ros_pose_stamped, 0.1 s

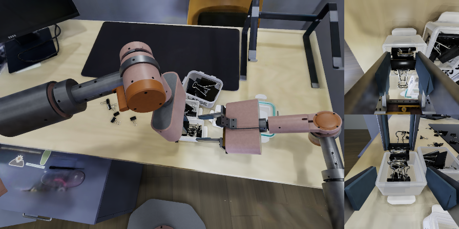R 480 -126 45, 0 90 -44, 100 0 1, 64. L 476 -70 64, 0 -24 -97, 100 0 0, 31. Camera 293 -95 569, 39 11 -91, 13 -99 -6
right_pose: {position: {x: 0.4799, y: -0.1264, z: 0.0445}, orientation: {x: -0.599, y: -0.600, z: -0.377, w: 0.373}}
right_gripper: {position: 0.0641}
left_pose: {position: {x: 0.4765, y: -0.0698, z: 0.0642}, orientation: {x: 0.700, y: 0.703, z: -0.088, w: 0.085}}
left_gripper: {position: 0.0312}

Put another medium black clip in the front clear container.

right_pose: {position: {x: 0.4792, y: -0.1277, z: 0.0428}, orientation: {x: -0.599, y: -0.601, z: -0.375, w: 0.373}}
right_gripper: {position: 0.0593}
left_pose: {position: {x: 0.4765, y: -0.0697, z: 0.0641}, orientation: {x: 0.698, y: 0.705, z: -0.087, w: 0.085}}
left_gripper: {position: 0.0432}
